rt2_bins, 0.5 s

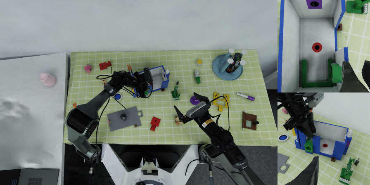R 215 -173 236, 80 46 -40, 53 -84 8, 100. L 332 5 127, 12 -49 -86, -96 -26 1, 21. Camera -4 -1 999, 33 5 -94, 0 -100 -6

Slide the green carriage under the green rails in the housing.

0 128 128 128 128 128 128 0 128 128 128 128 128 128 201
